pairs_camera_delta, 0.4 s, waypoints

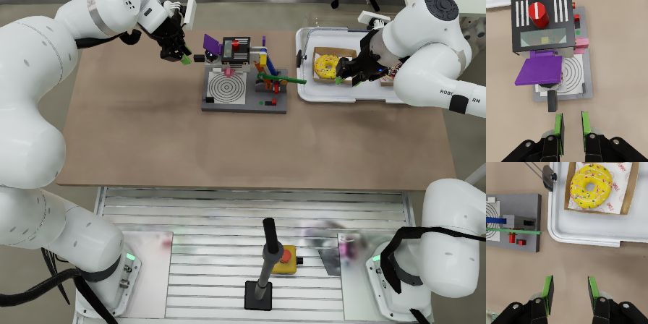R 286 -225 1057, -27 21 94, 96 7 26, 48. L -159 -295 1066, 44 39 81, -5 91 -41, 26. Camera 1051, 0 -42 -91

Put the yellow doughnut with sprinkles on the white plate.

R: position x=+1 y=-10 z=+12 rotation rx=+7.2 ry=-0.1 rz=-16.1 grip=+1 | L: position x=-4 y=+18 z=-8 rotation rx=+0.3 ry=+0.2 rz=+0.7 grip=-1
